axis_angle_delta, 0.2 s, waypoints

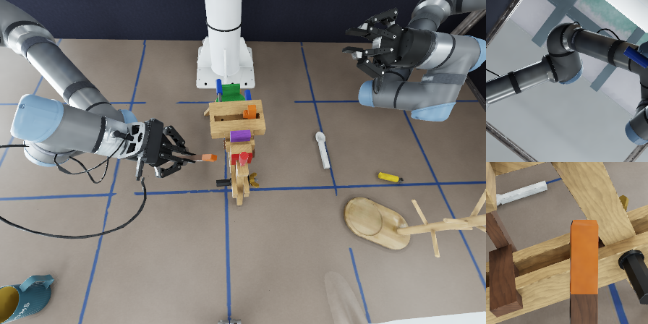R 559 -100 194, -9 68 -73, 95 -16 -27, 15. L 399 278 421, -2 -99 11, 78 -8 -61, 32. Camera 807 5 703, -41 7 -91, 6 100 5

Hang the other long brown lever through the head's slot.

right position: -5.5 2.2 0.0; rotation: 0.34 -0.64 0.69 17.1; gripper: 0.0
left position: 0.0 0.0 0.0
